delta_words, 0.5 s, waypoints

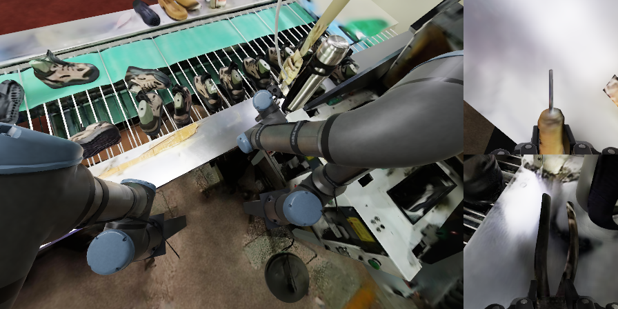R 268 707 520, 35 82 46, 80 0 -60, 31. L -547 687 29, 26 96 -5, 15 0 99, 26. Camera 757, 9 94 32, 99 -10 0

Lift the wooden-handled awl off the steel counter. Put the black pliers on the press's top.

R left 45 up 28 near 29 tipaway 0 close 30 L left 1 up 22 tipaway 0 close 26
